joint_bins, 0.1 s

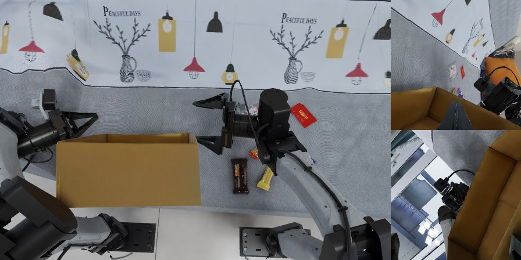R joints 16 80 43 15 -65 113, 286 8 217, 13 98 -16, -71 -2 -71, 94. L joints 43 93 69 -82 71 28, 291 281 210, 58 -75 -31, 3 -36 93, 0. Camera 52 8 806, 34 1 -94, 4 -100 0

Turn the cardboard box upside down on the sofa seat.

129 128 127 130 127 129 242 127 128 128 125 129 129 0
